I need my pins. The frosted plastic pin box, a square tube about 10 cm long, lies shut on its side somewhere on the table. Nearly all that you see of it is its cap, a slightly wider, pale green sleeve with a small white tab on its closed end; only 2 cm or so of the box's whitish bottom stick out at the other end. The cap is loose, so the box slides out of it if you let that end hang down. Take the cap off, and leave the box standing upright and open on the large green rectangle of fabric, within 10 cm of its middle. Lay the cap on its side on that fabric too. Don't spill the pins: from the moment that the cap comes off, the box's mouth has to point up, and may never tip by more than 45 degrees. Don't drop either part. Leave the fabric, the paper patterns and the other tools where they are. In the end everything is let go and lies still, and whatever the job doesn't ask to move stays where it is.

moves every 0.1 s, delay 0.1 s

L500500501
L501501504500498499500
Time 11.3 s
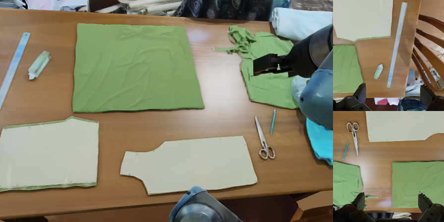C557 R582610356495589546401500489088 L399607339494587548401500488087

L502503509500495497500
L503504514500492495500
L505505518500490494500
L505507522500488492500
L506509527500486491500
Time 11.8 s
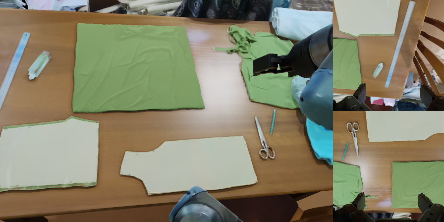C557 R582610356495589546401500489088 L400609344495588547403506478087

L507511531500484490500
L508513533499482489500
L508516536499480488500
L507519538499478487500
L507522541499477486500
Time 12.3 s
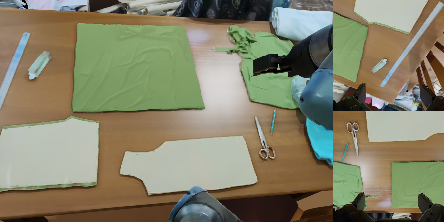C557 R582610356495589546401500489088 L403616359497589546415521453087

L507525541499476485500
L507528543499475485500
L507531543499474485500
L506534543498473485500
L505537542498473484500
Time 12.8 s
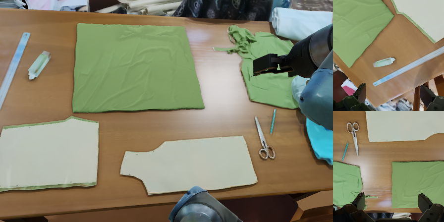C557 R582610356495589546401500489088 L406628378500590544446537424087

L504540542498472484500
L504542540498472484500
L503544539497472485500
L503545537497472485500
L502548535497472485500
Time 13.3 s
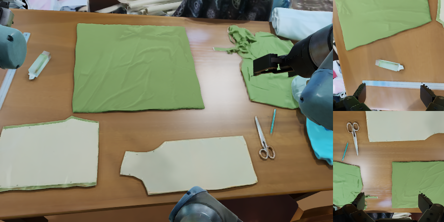C557 R582610356495589546401500489088 L407647396504591542494542409087

L501548532497472485500
L500549529497474486500
L500548527497474486500
L500548524497476487500
L499546521497476487500
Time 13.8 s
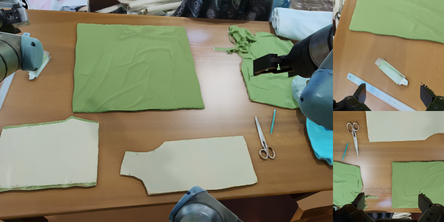C557 R582610356495589546401500489088 L408669410507591540541534415087

L499544518497478489500
L498541515497479489500
L498538513498482491500
L498535511498484491500
L499531509498486493500
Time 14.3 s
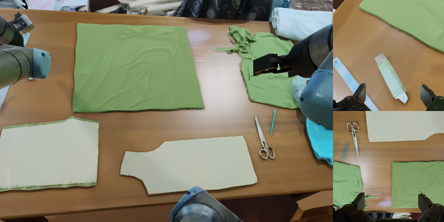C557 R582610356495589546401500489088 L407688417510591539571521433087

L499527507498487494500
L499521506498490495500
L499515504499493496500
L499509502499496497500
L499504501
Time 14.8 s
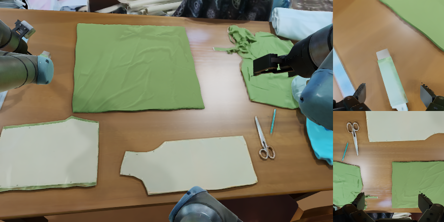C557 R582610356495589546401500489088 L406698420511591539582513445087

L499502500
hold
hold
hold
L501502501499493498476
L501504501498486495476
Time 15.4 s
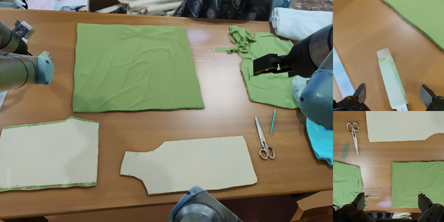C557 R582610356495589546401500489088 L406699420512591539584512446086

L502506502498482493478
L502506503498483493495
L503504502499488495500
L502504502499492497500
L502504501500496498500
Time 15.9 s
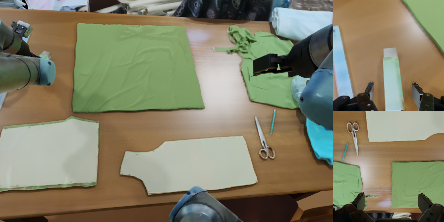C557 R582610356495589546401500489088 L407701421511591539594503467064

L501505502500496498500
L502504502500497498500
L501505501499497499500
L501503501
L501502501500498499500
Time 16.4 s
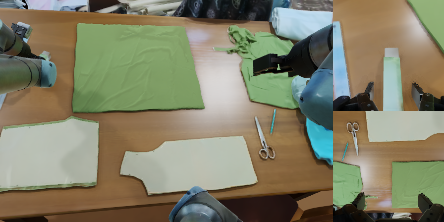C557 R582610356495589546401500489088 L407703421511591539596500472064

L501502501
L501503502
L500504501
L500503501
L500502501
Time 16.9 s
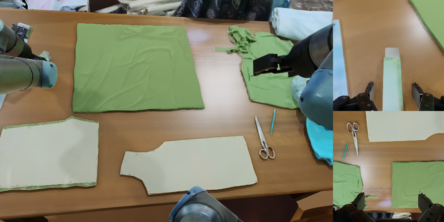C557 R582610356495589546401500489088 L408705422511591539596499473064

L500502501
L500502502
L501502502
L501502502
L501502501
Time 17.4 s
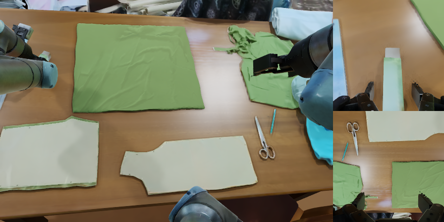C557 R582610356495589546401500489088 L408706422511591539596499473064

L500502501
hold
hold
hold
hold
L501500500500500500460
